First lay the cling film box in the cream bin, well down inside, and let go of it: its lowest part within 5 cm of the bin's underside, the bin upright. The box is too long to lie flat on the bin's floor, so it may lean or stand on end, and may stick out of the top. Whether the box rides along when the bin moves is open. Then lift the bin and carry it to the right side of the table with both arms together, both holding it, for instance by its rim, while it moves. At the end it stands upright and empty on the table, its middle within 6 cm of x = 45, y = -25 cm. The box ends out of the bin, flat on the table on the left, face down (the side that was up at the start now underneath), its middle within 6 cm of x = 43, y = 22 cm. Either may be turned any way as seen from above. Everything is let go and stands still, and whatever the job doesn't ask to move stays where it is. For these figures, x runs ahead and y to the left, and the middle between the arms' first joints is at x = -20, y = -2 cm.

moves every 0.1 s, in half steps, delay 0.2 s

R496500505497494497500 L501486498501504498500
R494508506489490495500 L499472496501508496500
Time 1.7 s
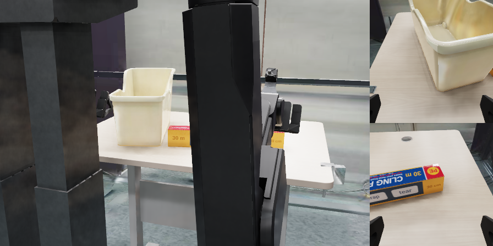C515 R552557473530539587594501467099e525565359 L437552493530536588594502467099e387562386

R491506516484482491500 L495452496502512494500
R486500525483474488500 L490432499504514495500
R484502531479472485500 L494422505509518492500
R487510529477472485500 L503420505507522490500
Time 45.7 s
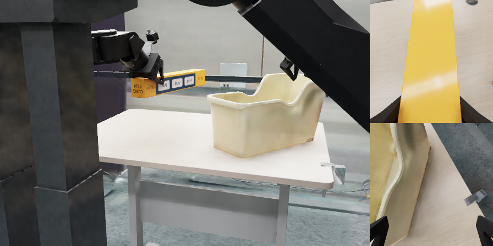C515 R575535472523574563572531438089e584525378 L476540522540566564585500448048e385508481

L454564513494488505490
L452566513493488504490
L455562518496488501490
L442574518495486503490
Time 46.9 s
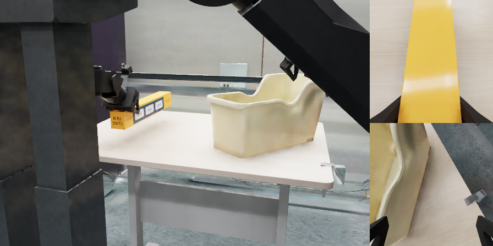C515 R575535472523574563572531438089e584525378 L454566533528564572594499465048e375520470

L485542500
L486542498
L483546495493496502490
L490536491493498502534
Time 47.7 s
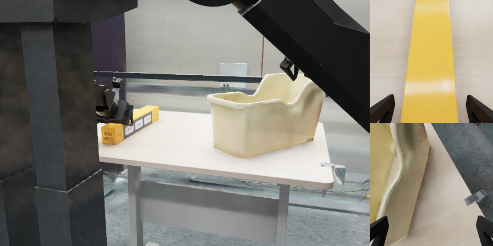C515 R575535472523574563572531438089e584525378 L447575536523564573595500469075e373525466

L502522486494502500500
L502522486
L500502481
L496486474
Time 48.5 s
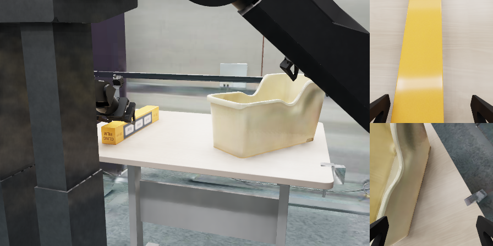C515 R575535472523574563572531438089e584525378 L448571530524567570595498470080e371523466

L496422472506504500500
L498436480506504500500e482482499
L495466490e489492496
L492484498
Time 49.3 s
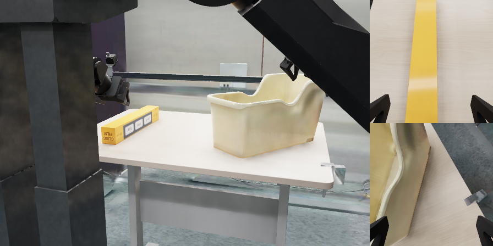C515 R575535472523574563572531438089e584525378 L446556522525566571595499468080e365518466

hold
hold
hold
hold
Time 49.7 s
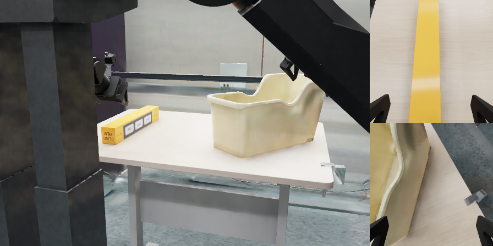C515 R575535472523574563572531438089e584525378 L445556522524566571595499468080e365517465

hold
hold
hold
hold
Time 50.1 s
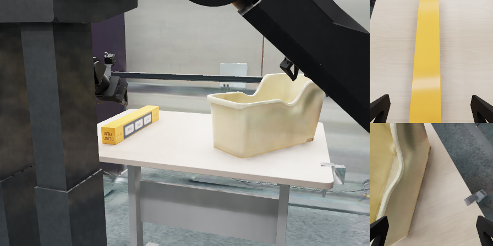C515 R575535472523574563572531438089e584525378 L445556522524566571595500468080e365517465

hold
hold
hold
hold
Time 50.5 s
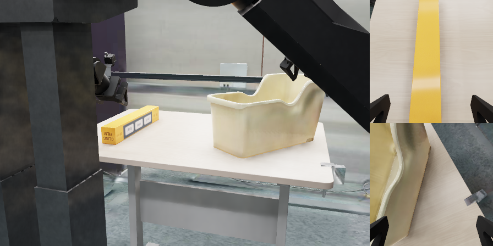C515 R575535472523574563572531438089e584525378 L444556522524566571595500468080e365517465

hold
hold
hold
hold
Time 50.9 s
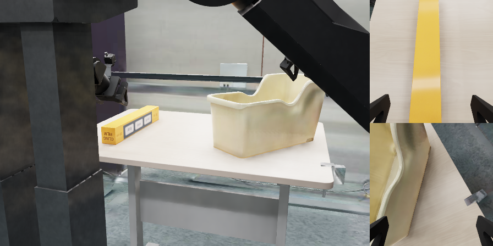C515 R575535472523574563572531438089e584525378 L444556522524566571595500468080e365517465

done
